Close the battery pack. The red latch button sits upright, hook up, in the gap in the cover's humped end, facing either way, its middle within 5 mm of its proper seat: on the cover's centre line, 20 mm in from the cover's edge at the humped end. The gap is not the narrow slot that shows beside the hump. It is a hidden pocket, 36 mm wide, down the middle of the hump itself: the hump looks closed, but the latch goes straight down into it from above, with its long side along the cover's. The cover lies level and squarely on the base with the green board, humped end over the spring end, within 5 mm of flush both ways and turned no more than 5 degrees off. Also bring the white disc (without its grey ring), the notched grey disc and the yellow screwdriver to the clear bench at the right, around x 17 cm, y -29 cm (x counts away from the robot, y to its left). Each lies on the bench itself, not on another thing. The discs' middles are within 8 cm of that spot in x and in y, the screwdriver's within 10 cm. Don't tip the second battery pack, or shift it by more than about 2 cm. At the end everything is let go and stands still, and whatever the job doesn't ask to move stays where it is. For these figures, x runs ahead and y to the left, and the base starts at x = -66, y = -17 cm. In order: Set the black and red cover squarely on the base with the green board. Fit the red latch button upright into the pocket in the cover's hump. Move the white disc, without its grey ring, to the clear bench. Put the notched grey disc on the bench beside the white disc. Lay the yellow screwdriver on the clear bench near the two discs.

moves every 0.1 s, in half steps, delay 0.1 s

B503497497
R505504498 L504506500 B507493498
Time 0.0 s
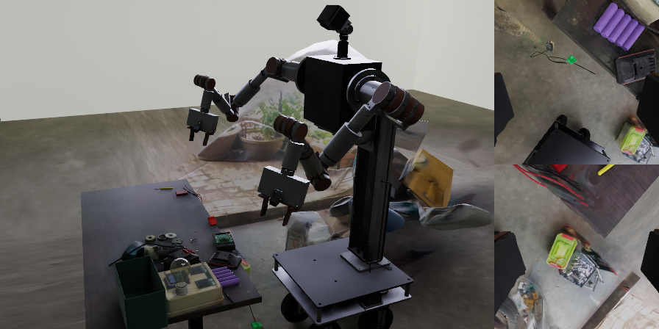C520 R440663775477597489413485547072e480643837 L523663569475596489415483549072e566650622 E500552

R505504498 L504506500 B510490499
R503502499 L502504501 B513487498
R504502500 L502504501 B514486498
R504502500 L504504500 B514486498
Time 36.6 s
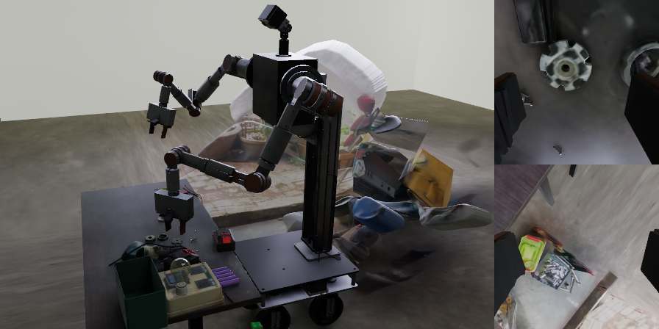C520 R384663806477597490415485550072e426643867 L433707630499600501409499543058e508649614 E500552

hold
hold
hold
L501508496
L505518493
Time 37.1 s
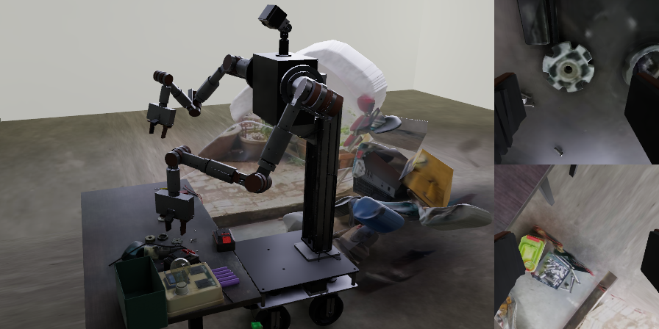C520 R384663806477597490415485550072e426643867 L433707630499600501409499542058e509650614 E500552

L507520494
L507520494
L503520497
L501520498
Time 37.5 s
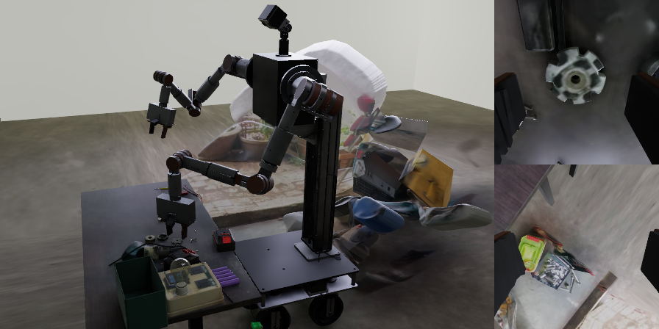C520 R384663806477597490415485550072e426643867 L434711629499600501409499542058e510651613 E500552

L501512498
L500508500
L500510500
L500508500
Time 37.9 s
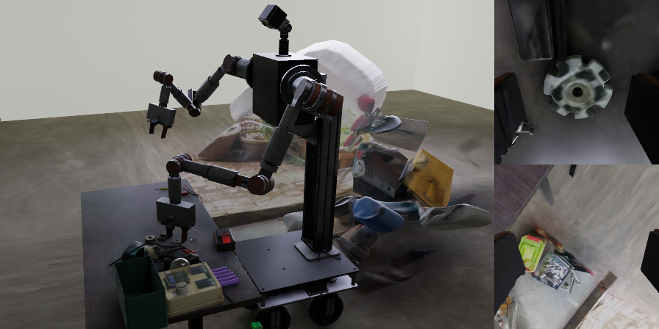C520 R384663806477597490415485550072e426643867 L434714628499600500409499542058e511651613 E500552

L502504501
L502502501500500500495
L500500500500500500495
L500498500500500500493
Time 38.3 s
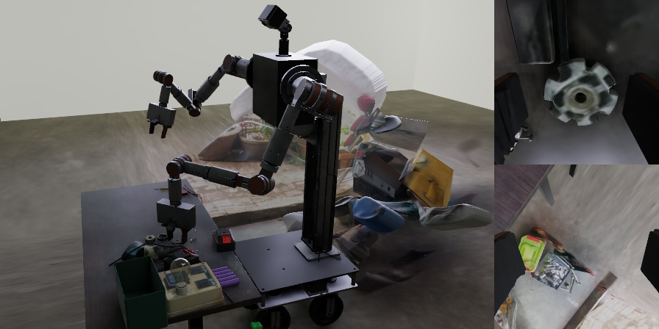C520 R384663806477597490415485550072e426643867 L435715628499600500409499541055e511651613 E500552

L500498500500500500493
L500500500500500500493
L500500500500500500493
L500498500500500500493
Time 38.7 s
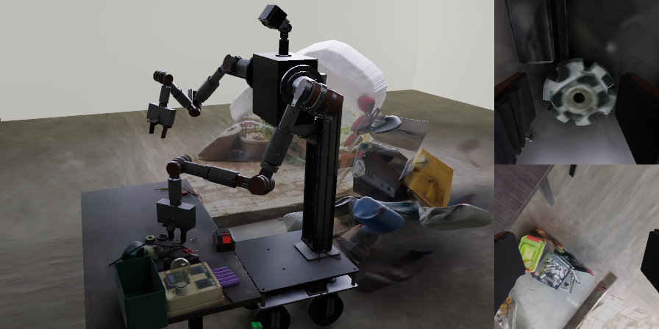C520 R384663806477597490415485550072e426643867 L435715628499600500409499541045e511651613 E500552

L500498500500500500493
L500500500500500500493
L500500500500500500495
L500500500500500500495
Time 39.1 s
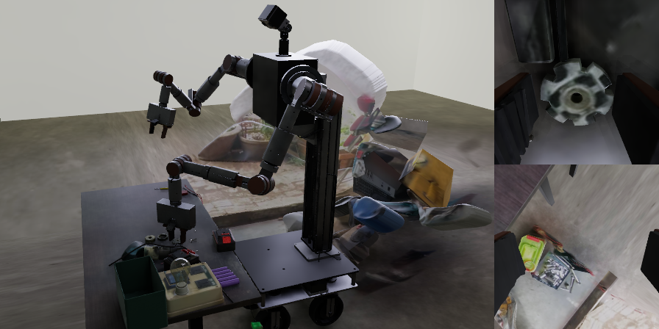C520 R384663806477597490415485550072e426643867 L435715628499600500409499541043e511651613 E500552

L500486500500500500507
L500474500
L498472499
L497474501
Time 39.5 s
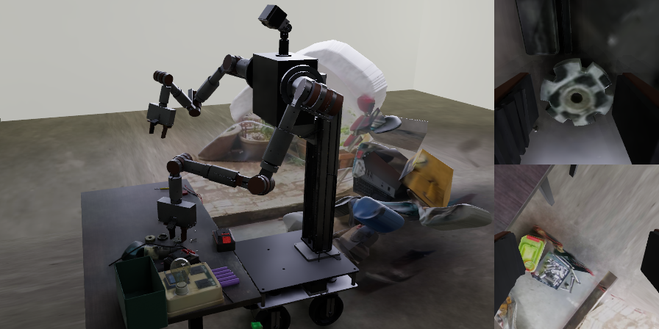C520 R384663806477597490415485550072e426643867 L435713628499600500409499542043e511651613 E500552

L498472499
L500484500
L500496500
hold
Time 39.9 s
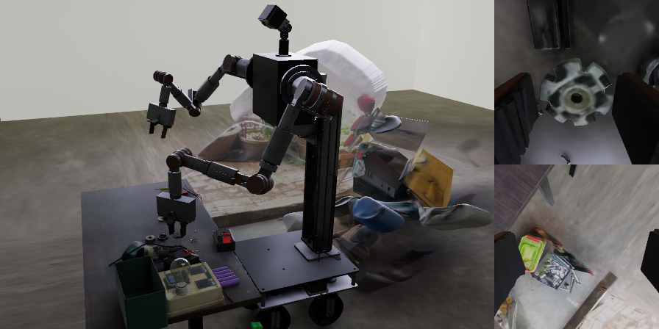C520 R384663806477597490415485550072e426643867 L435708628499600500409499542043e510650613 E500552

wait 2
L490504533501504498500e486494514
L471510611503516497500e457484548
L460510688504528500500e433472582
L462502716502534501500e424458600
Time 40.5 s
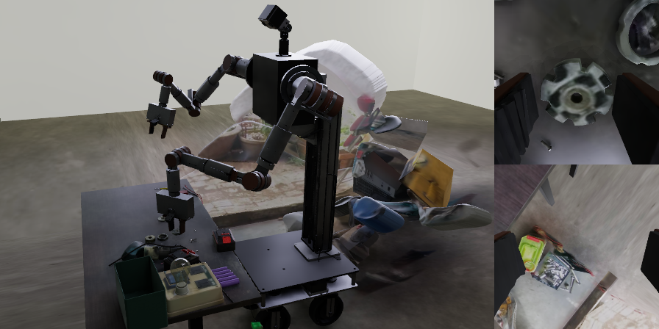C520 R384663806477597490415485550072e426643866 L432710643501600501413500548043e505648619 E500552

L472494688497530501500e432454596
L481488619495520502500e456464567
L493492547497508501500e484484526
L500498506
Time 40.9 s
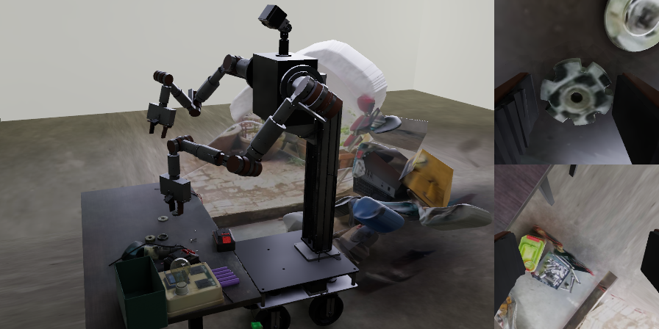C520 R384663807477597490415485551072e426643867 L426709678500600501424499564043e492640636 E500552

hold
hold
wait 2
L500506500
L500512500
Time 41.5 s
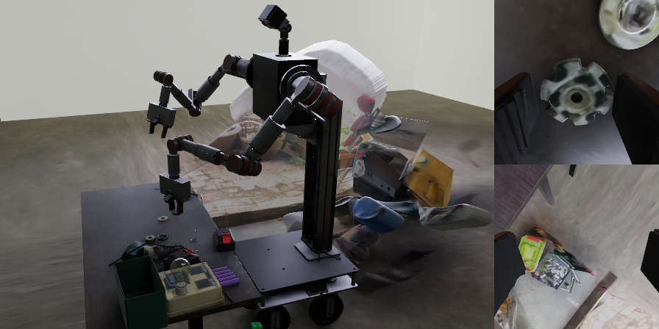C520 R384663807477597490415485551072e426643867 L426709678500600501423499564043e492640637 E500552

L500514500
L500514500
L500512500
L500512500e497496490
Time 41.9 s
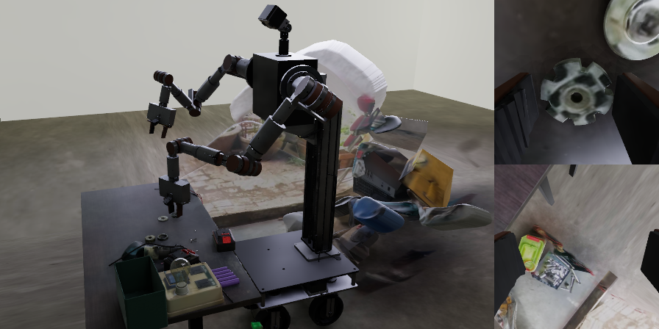C520 R384663807477597490415485551072e426643867 L425712677499600500423499564043e492640637 E500552

L500508500e495494490
L500502500
L500500500500500500514
L500500500500500500513
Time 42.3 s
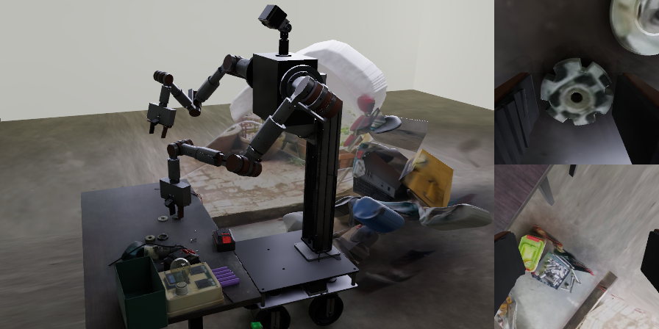C520 R384663807477597490415485551072e426643867 L426714678500600501423500564048e492640636 E500552

hold
hold
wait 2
L500488500
L500476500
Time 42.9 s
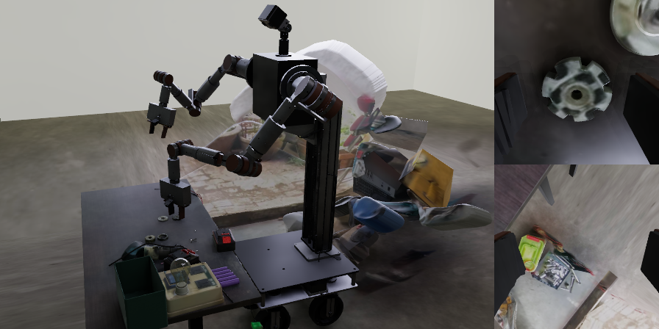C520 R384663807477597490415485551072e426643867 L426714678500600500423500564056e492640636 E500552

L499472502
L500472500
L500472500
L500474500
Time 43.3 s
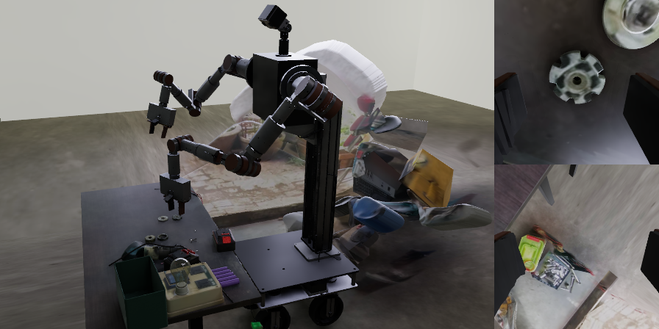C520 R384663807477597490415485551072e426643867 L426708678500600500423500564056e491639635 E500552

L497484501
L497496501
hold
hold
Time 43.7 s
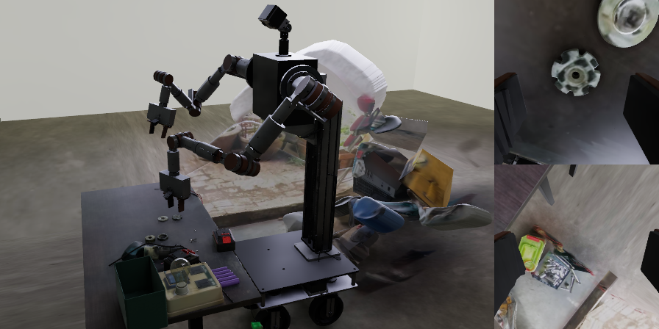C520 R384663807477597490415485551072e426643867 L426706678500600500423499564056e491639633 E500552

hold
L503498480e507504481
L514496428503498499500e522514440
L526490371e541518396
L538480335e554514371
L544468329e561504369
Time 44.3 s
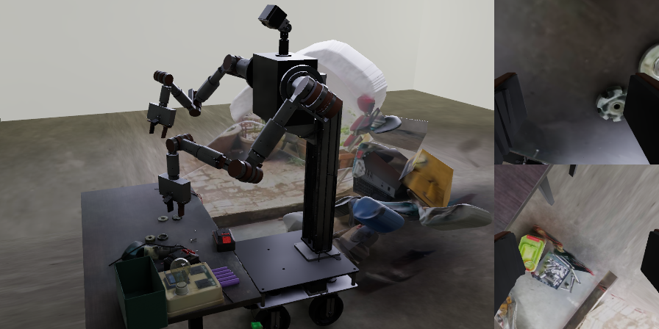C520 R384663807477597490415485551072e426643867 L429703659500600502423499564056e496640620 E500552

L544464357497500501500e555496390
L530474409e539492429
L511490464e516496474
L503498493
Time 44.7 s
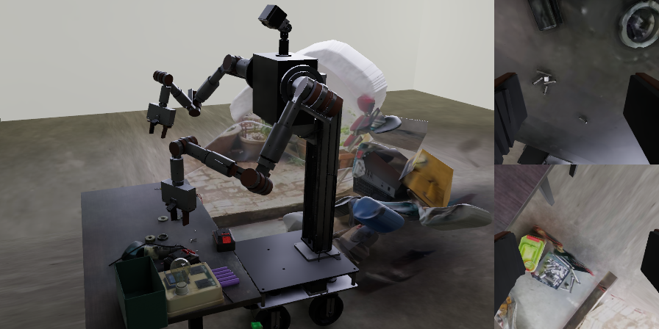C520 R384663806477597490415485550072e426643866 L437697632500600500422500563056e506640600 E500552

hold
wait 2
R498506493498504499500e502504494
R494522476494518493500e507514477
R493544457490534488500e514526452
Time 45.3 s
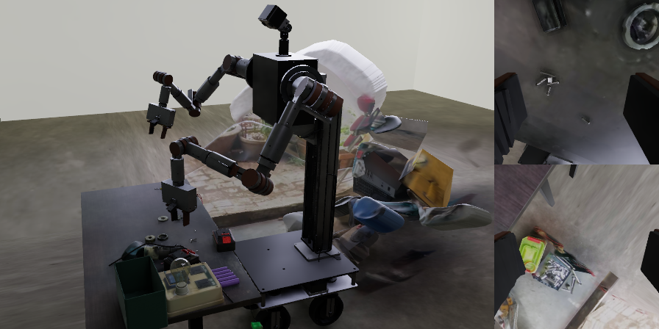C520 R383665805478597489417487554072e427644864 L438697632500600500422500563056e506640599 E500552

R494566436489544483500e521536431
R503584418491552479500e528538414
R516594406494554476500e534538402
R529600398498554478500e540534393
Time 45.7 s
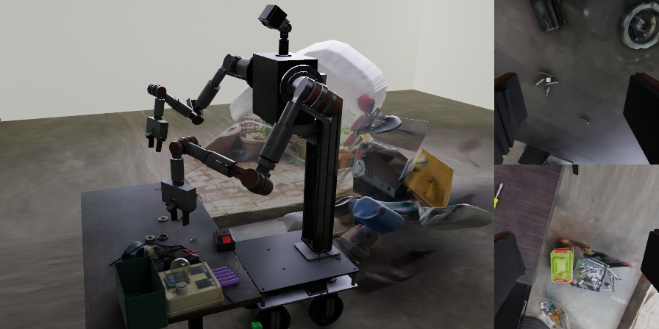C520 R382681791487598489442501581072e432651850 L438697632500600500422500563056e506640599 E500552

R542598394503550480500e542526392
R555590397506544483500e543516395
R560576403509536488500e544510405
R557560416510526491500e537502418
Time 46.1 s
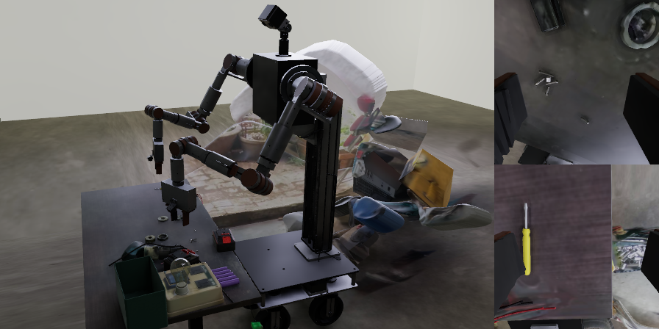C520 R391702770496600495477504597072e441657828 L438697632500600500422500563056e506640599 E500552

R544540438508518495500e529498438
R528522464505510498500e518498464
R512506485e507500488
R503498497
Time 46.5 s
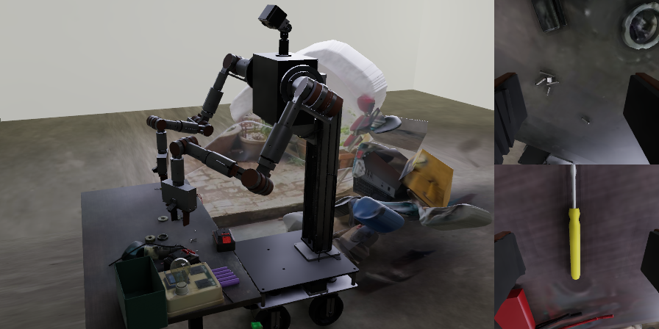C520 R399709758500600500489500599072e446657816 L438697632500600500422500563056e506640599 E500552

hold
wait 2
R505510498500500500493
R510522497500500500493
R506514500500500500486
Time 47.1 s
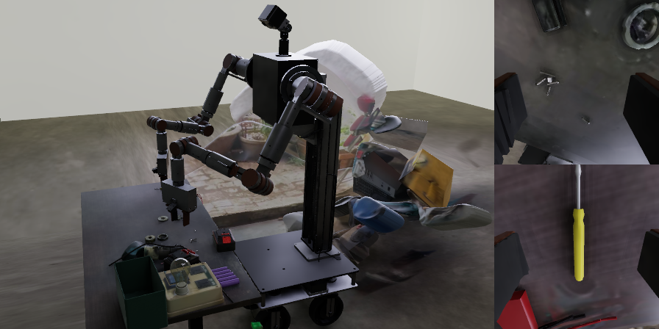C520 R399711758499600500489500599067e446657816 L438697632500600500422500563056e506640599 E500552

R504514501500500500486
R502522501500500500486
R502520501500500500486
R502514501500500500486
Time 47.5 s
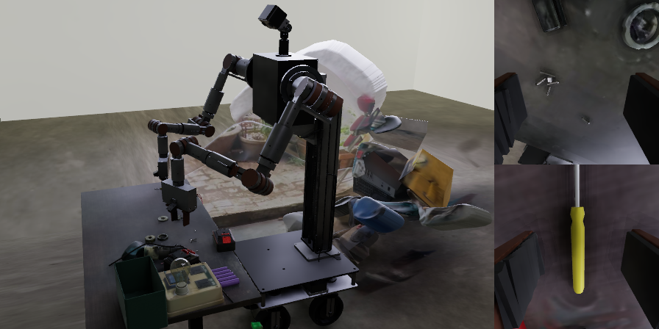C520 R400715758499600500489500599046e448658817 L438697632500600500422500563056e506640599 E500552

R502508501500500500487
R500504500500500500493
R500500500500500500486
R500500500500500500486
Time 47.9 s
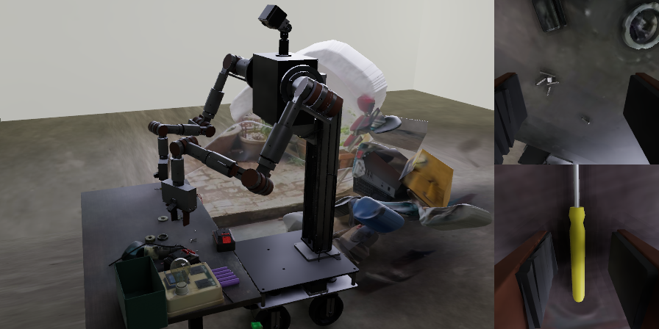C520 R400716758499600500490500599028e448658817 L438697632500600500422500563056e506640599 E500552

R500500500501500498486
R500500500501500498488
R505500498498498499492
R502498501500498500493
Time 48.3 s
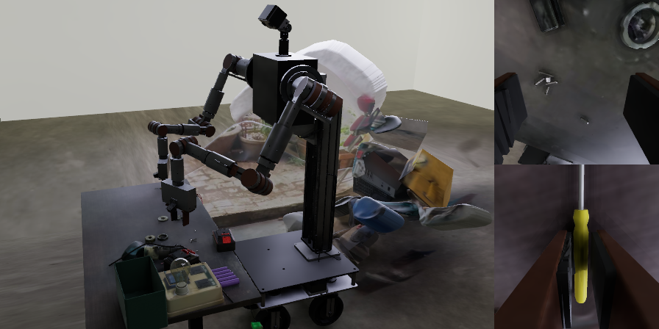C520 R400716758499600500490500600010e448658817 L437697632500600500423500563056e506640599 E500552

R501500503500500500494
R500498500500500500495
R500500500500500500495
R500488500
R501476503
R498472499
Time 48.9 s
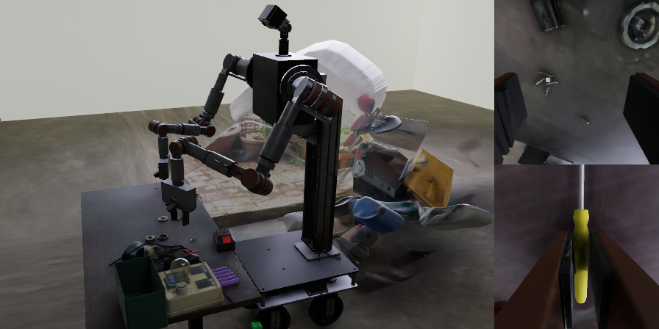C520 R401715758499600500490500599009e448658817 L437697632500600500423500563056e506640599 E500552

R499472497
R498480499
R498480499
R500474500
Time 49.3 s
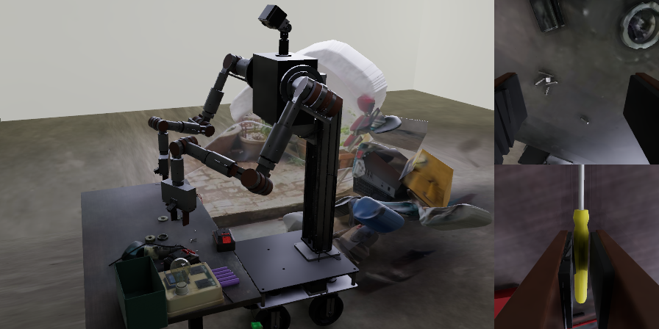C520 R401710758499600500489500599009e447658817 L437697632500600500423500563056e506640599 E500552

R498472499
R498472499
R499482497
R499494497
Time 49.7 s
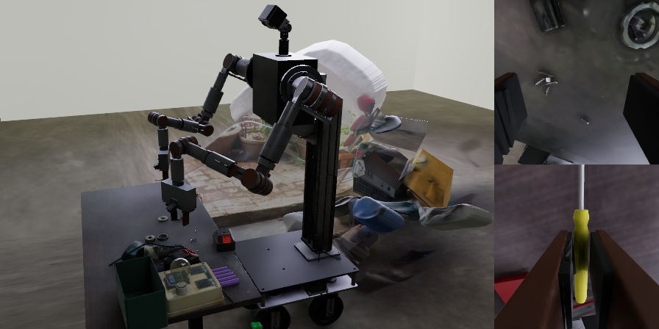C520 R401705758499600500489500599009e446657816 L437697632500600500423500563056e506640599 E500552

hold
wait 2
R502500490e498496493
R504504465499500497492e496488477
R510510433498500495492e493478457
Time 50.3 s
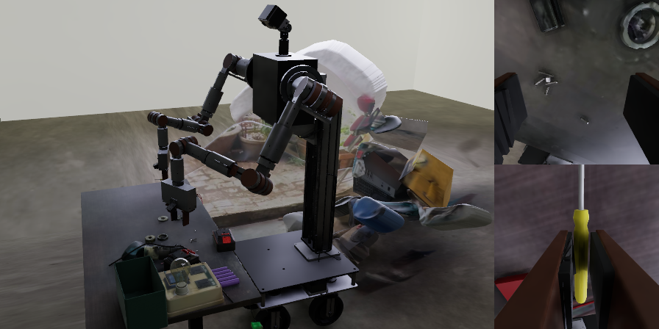C520 R401705757500600500490500600009e445656814 L437697632500600500423500563056e506640599 E500552

R518512404496500494492e490468441
R527512386e492460429
R534510378499498497492e493450421
R542508381e496444419
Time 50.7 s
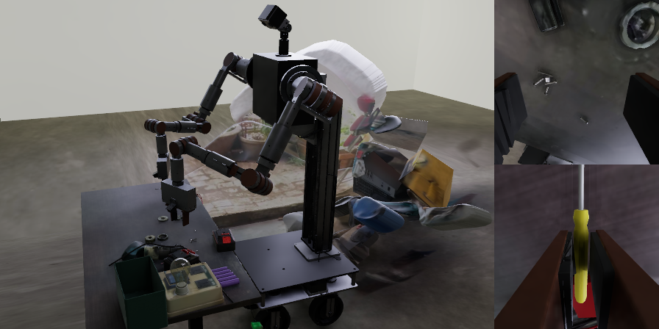C520 R405708736503600498491502600009e444649802 L437697632500600500423500563056e506640599 E500552

R543504390e499442423
R543504407501498503492e503440429
R537502424502498505492e506442436
R528502442504500506492e507448447
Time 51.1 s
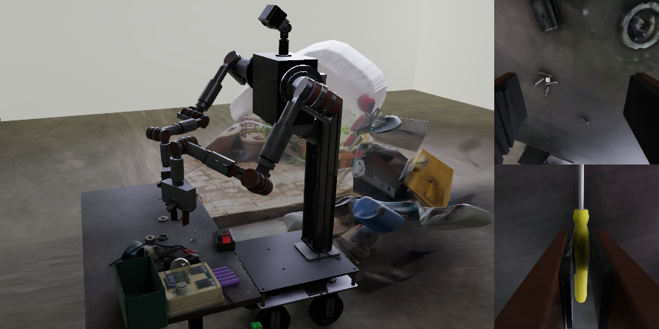C520 R414711713502600498490502599009e444637786 L437697632500600500423500563056e506640599 E500552

R521498461502500505492e506458460
R512496479e504476478
R503498492e502488490
hold
